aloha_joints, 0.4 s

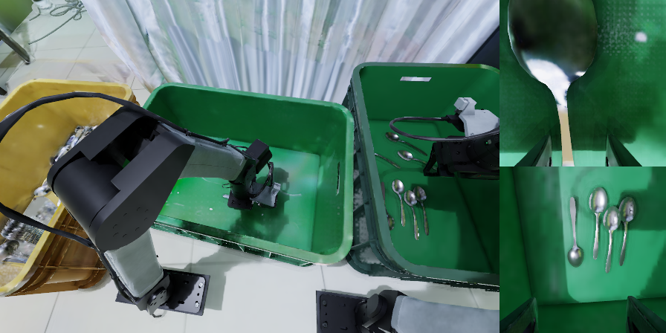R joints -24 92 81 -71 0 -23, 288 -356 257, 14 -6 -99, -1 -100 6, 60. L joints -31 114 54 -30 0 61, 257 75 37, 0 1 -100, -100 5 0, 35. Camera 56 -3 653, 46 11 -88, 12 -99 -6
[-0.546, 1.990, 0.940, -0.527, -0.007, 1.070, 0.36, -0.412, 1.598, 1.412, -1.237, -0.003, -0.406, 0.61]

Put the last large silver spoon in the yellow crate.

[-0.540, 2.029, 0.925, -0.469, -0.008, 1.055, 0.37, -0.412, 1.598, 1.412, -1.237, -0.003, -0.406, 0.61]
